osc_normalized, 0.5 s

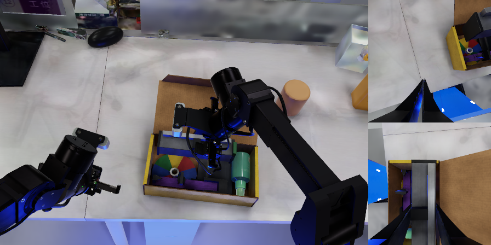R 382 -63 117, 1 42 -91, 100 -3 0, 44. L 285 166 116, 51 -13 -85, -24 -97 0, 0. Camera -4 -1 857, 51 -3 -86, 6 -100 7

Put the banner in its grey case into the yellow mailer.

[0.007, 0.007, -0.190, 0.000, 0.000, 0.000, 1.00, -0.139, -0.326, -0.035, -0.002, 0.011, 0.089, 1.00]
